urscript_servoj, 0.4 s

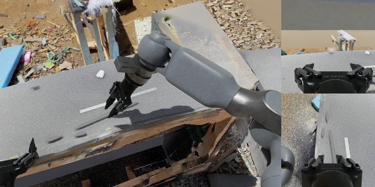R joints 13 59 -46 66 22 -25 -74, 602 -60 51, 4 54 -84, 100 2 6, 35. L joints 74 -44 -25 -131 -59 33 -33, 544 225 119, 95 -13 -28, -13 -99 3, 102. Camera 90 -4 810, 58 -20 -79, -32 -95 0
servoj([0.2264, 1.0288, -0.8036, 1.1443, 0.3790, -0.4422, -1.2939]) # right
rq_move(168) # right
servoj([1.2894, -0.7681, -0.4368, -2.2905, -1.0367, 0.5843, -0.5820]) # left
rq_move(0) # left

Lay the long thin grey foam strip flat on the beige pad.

servoj([0.2935, 1.1424, -0.9114, 0.9736, 0.3896, -0.3227, -1.3802]) # right
rq_move(171) # right
